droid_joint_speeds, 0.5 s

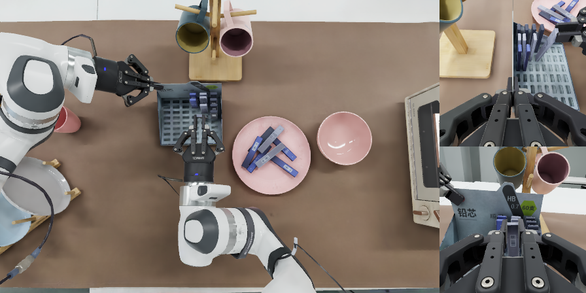R joints 57 28 -9 -112 -115 121 142, 595 49 121, 100 -1 -9, 0 -100 6, 17. L joints -1 29 -12 -91 -52 117 108, 683 157 130, 1 -77 -63, -100 -1 0, 3. Camera 439 -1 854, 12 0 -99, -1 -100 0

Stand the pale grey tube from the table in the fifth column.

[-0.01, -0.01, 0.00, -0.03, -0.03, 0.02, 0.09, 1.00, 0.00, 0.00, 0.00, 0.00, 0.00, 0.00, 0.00, 1.00]
